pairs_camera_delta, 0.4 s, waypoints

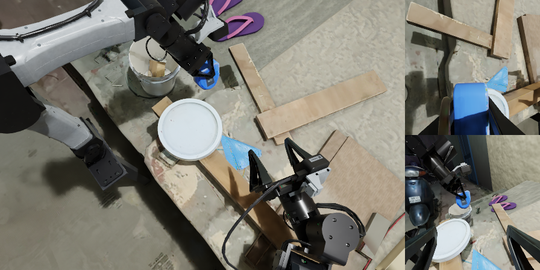R 141 32 532, -36 -88 31, 91 -26 32, 88. L 10 -161 637, 54 30 79, 52 62 -59, 32. Camera 744, 1 -27 -96

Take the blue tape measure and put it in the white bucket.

R: position x=+17 y=+26 z=+0 rotation rx=-9.9 ry=+1.2 rz=+7.6 | L: position x=-46 y=-20 z=+34 rotation rx=+0.2 ry=-6.6 rz=+8.6 grip=-32
